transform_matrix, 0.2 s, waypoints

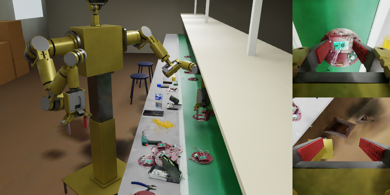R 417 -435 272, 1 -1 -100, -1 -100 1, 83. L 533 475 90, 0 -1 -100, -76 -65 1, 56. Base. Camera 1443 -1012 855, -66 67 -34, 71 70 0
right matrix: 1.000 -0.005 0.009 0.417 -0.005 -1.000 -0.011 -0.435 0.009 0.011 -1.000 0.272; gripper: 0.083
left matrix: 0.649 -0.761 -0.004 0.533 -0.761 -0.649 -0.009 0.475 0.004 0.009 -1.000 0.090; gripper: 0.056
base: 0.000 0.000 0.000

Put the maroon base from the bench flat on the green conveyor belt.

left matrix: 0.653 -0.757 0.005 0.544 -0.757 -0.653 -0.005 0.497 0.007 0.000 -1.000 0.068; gripper: 0.035
